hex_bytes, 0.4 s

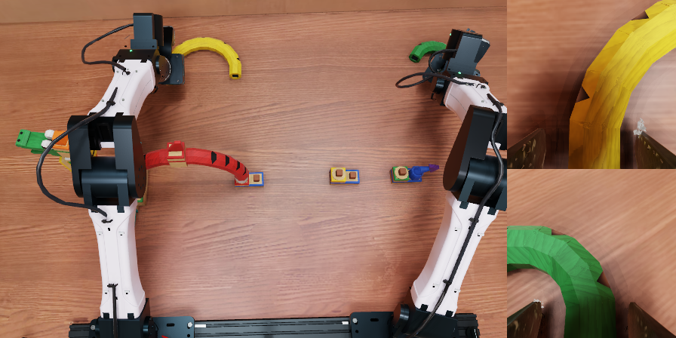R 457 885 564, 40 70 59, 82 1 -57, 53. L -219 885 571, 0 86 51, 100 0 0, 55. Camera 908, -1 94 34, 100 1 0

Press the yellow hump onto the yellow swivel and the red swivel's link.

7FE7FF8048008008006938007F68118147F280D689
